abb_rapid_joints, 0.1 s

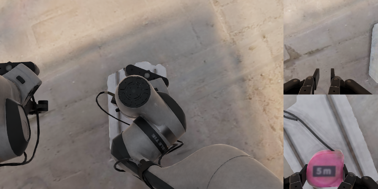R joints 14 15 15 -129 -6 143 64, 472 27 113, 0 0 -100, -52 -85 0, 68. L joints -10 -1 18 -130 1 129 14, 507 310 223, 0 0 -100, -12 -99 0, 26. Camera 351 31 1180, 16 -3 -99, -17 -99 0
T_ROB_R: MoveAbsJ [13.5,14.7,15.4,-129.4,-6.2,143.5,64.0], vmax, fine, tool0;
T_ROB_R: g_MoveTo 67.6;
T_ROB_L: MoveAbsJ [-10.1,-0.9,18.5,-130.4,0.5,129.1,14.3], vmax, fine, tool0;
T_ROB_L: g_MoveTo 26.4;

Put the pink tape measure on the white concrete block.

T_ROB_R: MoveAbsJ [13.5,15.6,15.2,-130.2,-6.9,145.0,64.6], vmax, fine, tool0;
T_ROB_R: g_MoveTo 27.6;
T_ROB_L: MoveAbsJ [-10.2,-1.5,18.5,-131.2,0.6,129.4,14.4], vmax, fine, tool0;
T_ROB_L: g_MoveTo 26.3;
